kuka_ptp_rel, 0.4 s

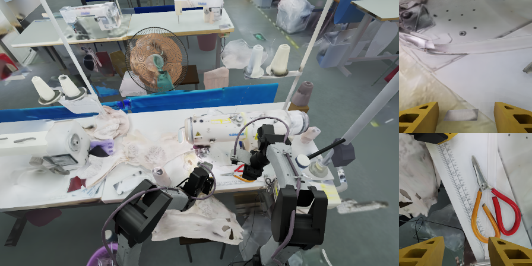R joints -9 97 79 -64 -17 -77, 338 -233 137, 17 28 -95, 93 -37 6, 37. L joints -41 119 53 26 -8 -7, 388 -70 14, 69 -39 -62, -50 -87 0, 46. Camera -52 -22 871, 64 -4 -77, -8 -100 -2

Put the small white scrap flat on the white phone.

R: PTP_REL {A1 0.18, A2 0.08, A3 0.60, A4 -0.96, A5 -0.04, A6 1.10}
R: GRIP(36.3)
L: PTP_REL {A1 -0.02, A2 -0.04, A3 0.08, A4 -0.16, A5 -0.02, A6 0.00}
